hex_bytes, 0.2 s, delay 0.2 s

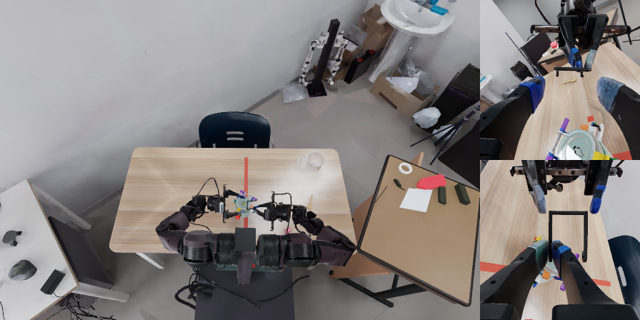R 64 1121 422, -92 32 23, 3 -53 85, 3. L 18 1105 436, 100 -4 -5, -2 53 -85, 53. Camera 1337, 0 86 51, 100 0 0

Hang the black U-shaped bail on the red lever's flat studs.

800800800800800800FFF7FC7FF8378088057FB689
